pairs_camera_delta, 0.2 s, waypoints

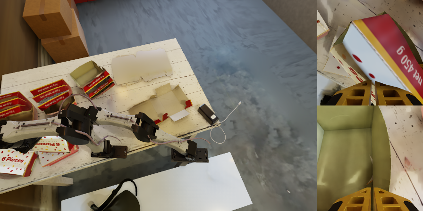R -472 123 900, -73 39 55, 0 -81 58, 2. L -562 157 774, -15 17 97, 60 -77 23, 2. Camera 989, 2 -46 -89

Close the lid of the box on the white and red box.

R: position x=+0 y=+0 z=+0 rotation rx=+0.0 ry=+0.1 rz=+0.0 grip=-2 | L: position x=+1 y=-9 z=+5 rotation rx=-0.6 ry=-0.4 rz=+0.1 grip=-1
